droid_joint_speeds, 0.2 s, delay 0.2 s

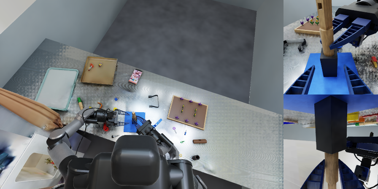R joints 10 -28 30 -121 -49 13 52, 355 -2 124, 71 67 -22, -69 73 -1, 24. L joints -42 53 -61 -71 -24 -58 28, 358 49 86, -2 -97 -26, -100 3 0, 57. Camera 30 -36 1193, 43 -1 -90, 1 -100 2

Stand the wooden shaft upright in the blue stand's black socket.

[-0.10, -0.11, 0.17, 0.15, -0.11, -0.30, -0.02, 1.00, 0.00, 0.00, 0.00, 0.00, 0.00, 0.00, 0.00, 0.45]
